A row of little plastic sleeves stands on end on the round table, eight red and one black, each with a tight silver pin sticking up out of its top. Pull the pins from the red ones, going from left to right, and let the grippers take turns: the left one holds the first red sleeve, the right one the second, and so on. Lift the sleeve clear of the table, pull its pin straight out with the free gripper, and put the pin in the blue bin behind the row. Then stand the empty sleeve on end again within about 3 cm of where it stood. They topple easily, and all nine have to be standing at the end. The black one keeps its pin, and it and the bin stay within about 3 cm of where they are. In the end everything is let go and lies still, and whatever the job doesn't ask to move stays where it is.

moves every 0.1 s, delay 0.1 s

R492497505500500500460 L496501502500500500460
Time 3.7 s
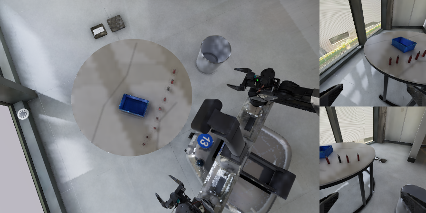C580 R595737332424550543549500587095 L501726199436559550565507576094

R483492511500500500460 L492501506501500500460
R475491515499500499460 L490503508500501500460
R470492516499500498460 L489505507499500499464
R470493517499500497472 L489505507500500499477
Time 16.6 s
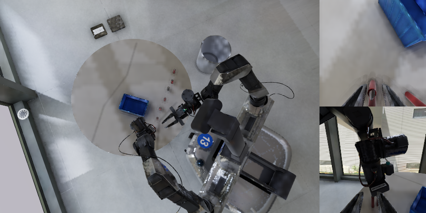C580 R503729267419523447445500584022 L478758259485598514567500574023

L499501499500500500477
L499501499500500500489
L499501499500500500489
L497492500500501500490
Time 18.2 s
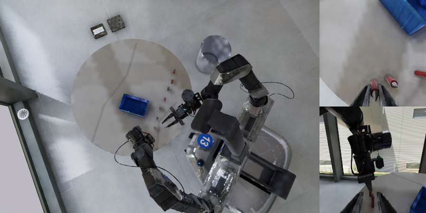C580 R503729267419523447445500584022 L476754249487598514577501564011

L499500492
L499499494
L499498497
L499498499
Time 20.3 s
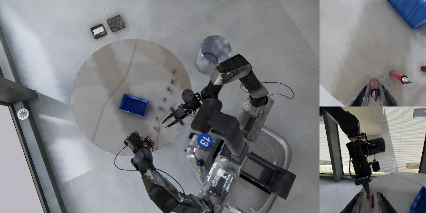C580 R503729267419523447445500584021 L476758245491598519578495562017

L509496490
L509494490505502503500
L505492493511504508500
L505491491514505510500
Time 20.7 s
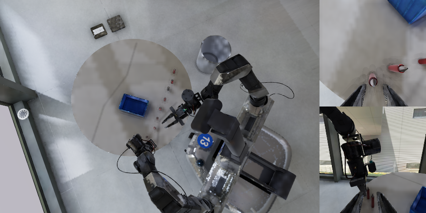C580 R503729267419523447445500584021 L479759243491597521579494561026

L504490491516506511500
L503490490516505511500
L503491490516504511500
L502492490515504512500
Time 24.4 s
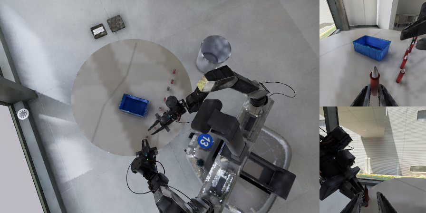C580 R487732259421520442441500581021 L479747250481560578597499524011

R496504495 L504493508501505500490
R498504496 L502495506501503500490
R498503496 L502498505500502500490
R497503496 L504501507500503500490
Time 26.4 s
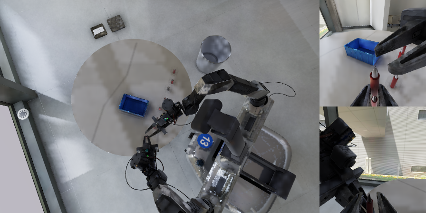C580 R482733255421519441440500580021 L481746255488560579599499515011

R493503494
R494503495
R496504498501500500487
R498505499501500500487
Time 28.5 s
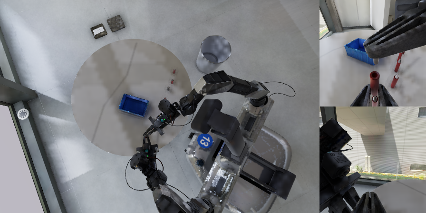C580 R478731256420523444442500582003 L481746254487559579599500516011

R490508535503510496497 L497505490500497500490
R490510534503511495497 L497507490500495500490
R489512536503512493497 L497511490500494500490
R490511533503511494497 L498511490499495499490
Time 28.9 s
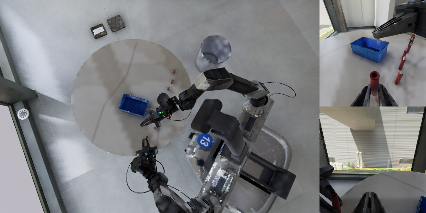C580 R475734267416529455453500588003 L479747251483559579598500521011

R488510533503511495497 L498514491499495499490
R488513534503512494497 L498515491499494500490
R489513530502511494497 L499516492499494499490
R489518528502510494497 L500515493499495499490
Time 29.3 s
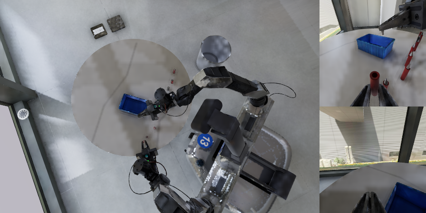C580 R471739281413540472469500595003 L478751248476558577596501529011

R487521529502511493497 L499515494499496499490
R487521529502511493497 L500514495499496499490
R486524524502510494497 L500515495499496499490
R485527521501509495497 L501515496500496499490
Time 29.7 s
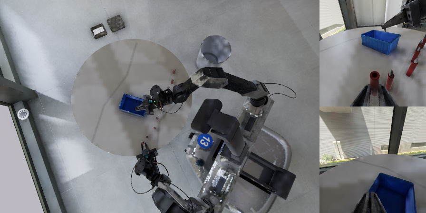C580 R466745292413547485483500599003 L477755246471558576594501535011

R487527514501507495497 L501515497499497498490
R490525508501505496497 L502515498
R495515503501502498497 L501512500
R498509502 L501511500
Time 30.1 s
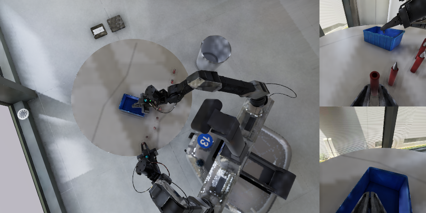C580 R462752296415551492491500600003 L476759246469559575592501538011

R500504503500501499514 L501510500
R499501504500501500513 L502509500
R506492502500502500509 L502507500
R513482500 L501506500
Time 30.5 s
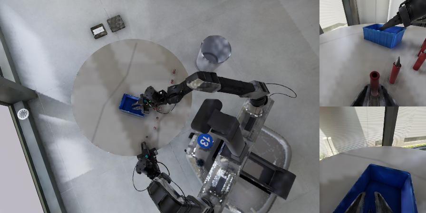C580 R462754295415553492491500600014 L476762246469559575592501538011

R519474490500502500500 L501504500
R522469482500503501500 L501503499
R523477475499502500511 L501502499500499500518
R522484472499502500511 L501501499500499500518
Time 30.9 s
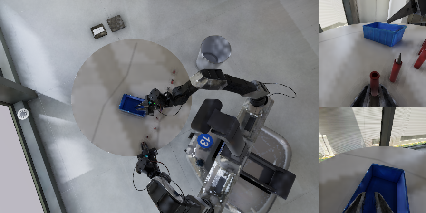C580 R470748292417555497496499600017 L476763246469559574592500539012

R519490472499503500506 L503499497500500499514
R518495469499502499500 L504497494
R518500467499502499500 L506491489501501500500
R519502465499502499500 L507485486502502501500
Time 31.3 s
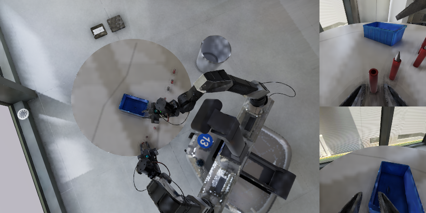C580 R477745282417556501501499600025 L477763245469559574592500539027

R519505463500502499500 L505482485502503502500
R516506467 L503479489503504503500
R513507471499501499500 L501478492504505503500
R511507477 L499475497505506503494
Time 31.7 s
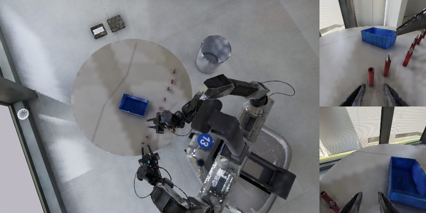C580 R482746271418556504504499600025 L479758241472557577594499534027

R510507478500501499500 L497474500506506503494
R510508477 L494468506508509504500
R510509477500501499500 L493468508508510503500
R509508479 L491471508507508504500
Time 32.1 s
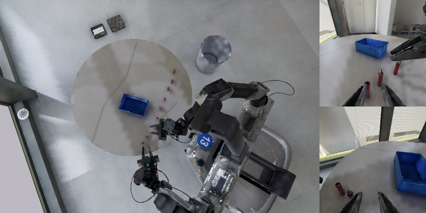C580 R486749263419558506507499600025 L480748242483549586598497521022

R506505485 L493480505505505503500
R504505489499501500500 L495484505503503502500
R502504491 L497486505503503501500
R502505491 L497486505503503501500
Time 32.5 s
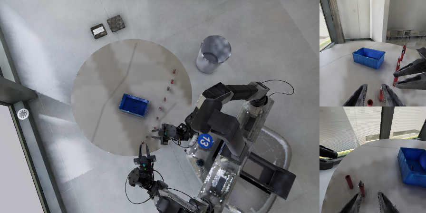C580 R488751258419559507508499600025 L478741244488544589599498514022

R502504492 L497489504502503501500
R502503493 L498491503502502501500
R502502494 L498491503502502501500
R502502494 L498492503
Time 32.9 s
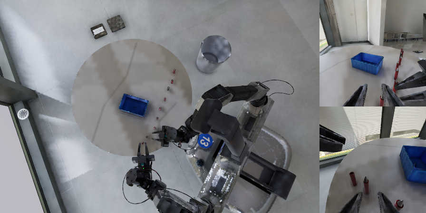C580 R489753255419559507508499600025 L477737247492540591600499509022

R502503494500501500500 L497491503502502501500
R502503495 L499493502
R501501496 L499496501
R500500498
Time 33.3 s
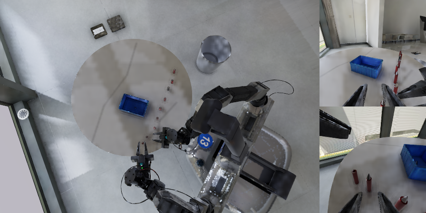C580 R490754254420559508509499600025 L477735248494538592600499507022

hold
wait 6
R489509500
R478519501
R472529504
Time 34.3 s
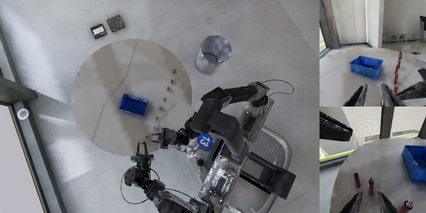C580 R487754253418557507509501600025 L477734248494538592600499507022

R483525504
R491519502
R492513500
R493508502
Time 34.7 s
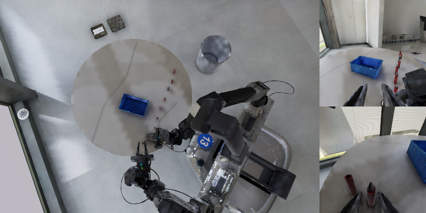C580 R480761254419558508510501600025 L477734248494538592600499507022

R497506504
R501504502500500499475
R501502501500500499475
R501501502500499499488
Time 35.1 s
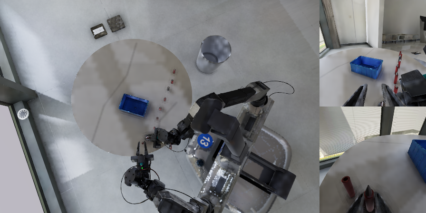C580 R479762254419558508510501599012 L477734248494538592600499507022

R501501501501499499489
R502493502501500499489
R502484504500500499489
R504473510500498500490 L504500507501502500500
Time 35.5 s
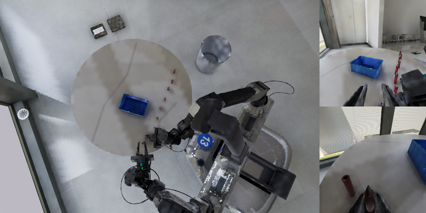C580 R479762254419559508510500600011 L477734248494538592600499507022

R504464516500497501490 L507500514502503500500
R503468516 L507500514502503500500
R503470518499493501490 L510501517503504500500
R506474520500487500490 L511501520504505500500
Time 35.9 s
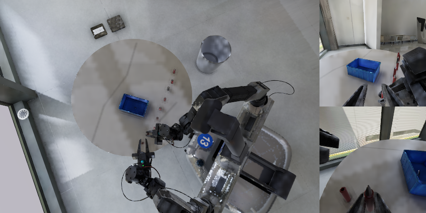C580 R481752258419558507508500600011 L478734251496536593600500505022

R506478525500489500490 L513502522504506499500
R503480527500492501490 L512503522504506499500
R505486527500490500490 L514502526505508499500
R507491527500489500490 L514503527505508498500
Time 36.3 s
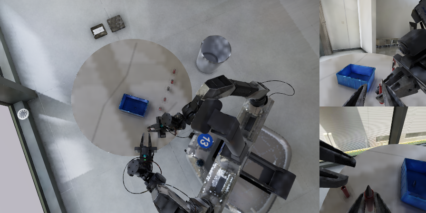C580 R484744264419558490488501599011 L483733259503530595600501497022

R506493526501492500490 L512503523504507498500
R504497523501494500490 L510504518503505499500
R504502518500495500490 L508504516502504499500
R504506516501496500490 L507504514502503499500
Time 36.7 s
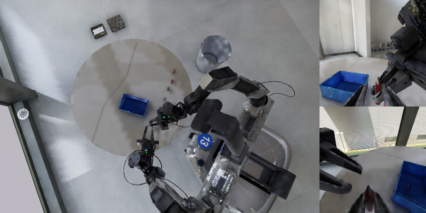C580 R486743271421558480476501597011 L487733267511525596599500489022

R503505513501497500490 L506503512501503499500
R502503511500498500490 L505503510
R502502510500498500490 L504502509501502499500
R502503510501497500490 L504502508
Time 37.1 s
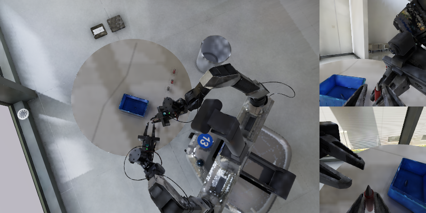C580 R488745274423559476471501596011 L488733271514523596599500486022

R502503510 L504503508501502499500
R501502509500498500490 L504502508
R501501506 L503502505
R500501505 L502502502
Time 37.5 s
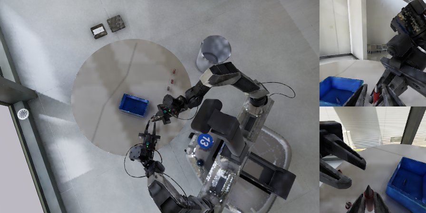C580 R489746276423558473468501595011 L490734273516522596599500484022

R500501503
R500501503
R500501503
R500500502
